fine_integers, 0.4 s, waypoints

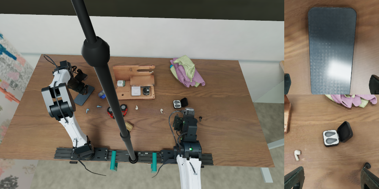R 196 -264 158, 84 -9 -54, -10 -99 0, 62. L 392 375 77, 17 -6 -98, -39 -92 -1, 88. Camera -152 -36 1001, 49 0 -87, 3 -100 1
19634,-26367,15790,27125,-1426,14765,6245,39247,37535,7654,30397,-6251,2833,8840

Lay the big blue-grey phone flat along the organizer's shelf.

19407,-25422,14733,27510,-168,14713,6276,38943,37462,7353,30378,-6327,2798,8928
